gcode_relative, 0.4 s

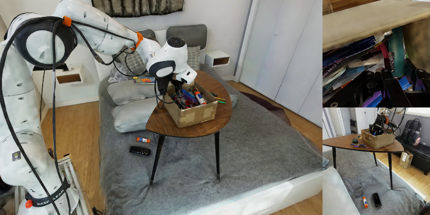R 679 66 66, 31 27 -91, 42 82 39, 21. Camera 138 -533 552, 47 66 -58, 81 -58 -1

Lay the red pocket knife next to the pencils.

G91 G1 X5.9 Y-1.7 Z12.4 A-4.6 B-7.5 C-0.5 S0.0
